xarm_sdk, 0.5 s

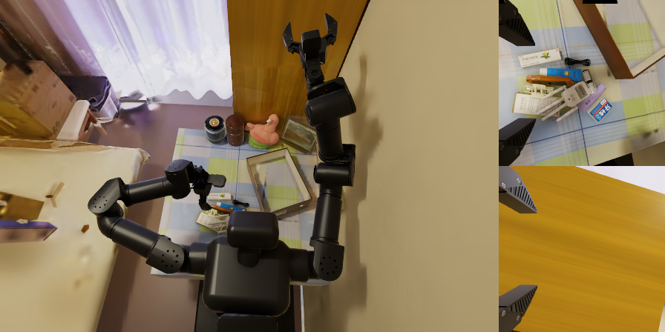R 715 -149 878, 99 11 12, 7 -96 26, 108. L 319 174 215, -3 -24 -97, -98 18 -1, 108. Camera -119 11 1429, 45 0 -89, 5 -100 2
right.set_servo_cartesian([715.5, -148.8, 877.5, 65.3, -73.3, 120.1])
right.set_gripper_position(850)
left.set_servo_cartesian([319.2, 174.1, 215.0, -179.1, -14.0, -100.7])
left.set_gripper_position(850)

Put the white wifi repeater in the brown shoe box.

right.set_servo_cartesian([708.1, -151.2, 893.3, 64.8, -72.4, 120.0])
left.set_servo_cartesian([311.9, 166.3, 203.4, -179.8, -16.3, -99.2])
left.set_gripper_position(799)
